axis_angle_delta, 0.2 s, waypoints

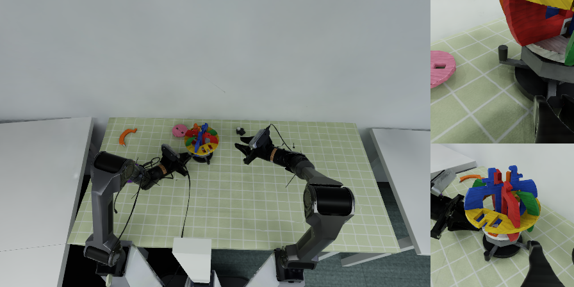R 393 -131 173, 54 77 -34, 82 -57 1, 30. L 408 88 30, 70 -63 -34, -67 -74 0, 15. Camera -128 -32 944, 55 0 -83, 3 -100 2

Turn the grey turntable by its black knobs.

right position: 0.0 0.0 0.0; rotation: -0.85 0.43 -0.31 0.1; gripper: 3.0
left position: 0.0 0.1 0.0; gripper: 2.3
